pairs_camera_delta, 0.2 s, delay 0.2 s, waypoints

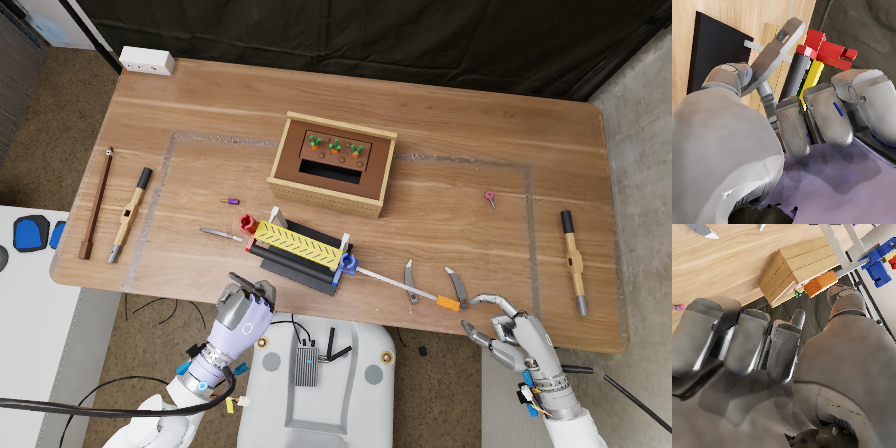R 264 176 680, -78 -22 58, -43 87 -24, 34, tips -64 -138 231, -60 -181 231, -30 -142 132, -10 -145 128, 10 -152 121. L -168 137 731, -24 -44 86, 56 -79 -25, 6, tips -49 165 210, -50 180 213, -24 158 120, -4 160 116, 15 166 107. Camera 882, 0 -27 -96

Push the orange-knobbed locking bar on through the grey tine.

R: position x=-1 y=-1 z=+0 rotation rx=+0.2 ry=+0.0 rz=+0.0 grip=+3 thumb thumb_x=+0 thumb_y=-1 thumb_z=+0 index index_x=+0 index_y=+1 index_z=+0 ring ring_x=+0 ring_y=+0 ring_z=+0 little little_x=+0 little_y=+0 little_z=+0 | L: position x=+30 y=+1 z=-26 rotation rx=+14.1 ry=-3.7 rz=+10.9 grip=-6 ring ring_x=+0 ring_y=+0 ring_z=+0
